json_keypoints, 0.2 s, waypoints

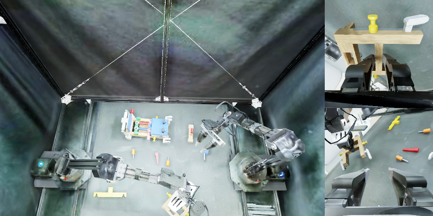R 92 -188 159, -61 69 -40, 79 50 -35, 34. L -162 -91 86, -31 -6 -95, 70 -69 -18, 14. Camera -215 28 1236, 44 -2 -90, 1 -100 3
{"right": {"points": [164.7, -270.2, 207.8, 70.3, -201.4, 169.0, 113.5, -174.3, 150.0]}, "left": {"points": [-124.9, -83.5, 200.1, -149.6, -102.8, 83.0, -173.4, -79.4, 89.2]}}

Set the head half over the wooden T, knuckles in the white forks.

{"right": {"points": [165.2, -268.1, 213.2, 71.6, -199.1, 173.5, 114.1, -172.2, 155.8]}, "left": {"points": [-124.8, -82.6, 201.1, -154.8, -97.3, 85.4, -168.8, -83.5, 89.0]}}
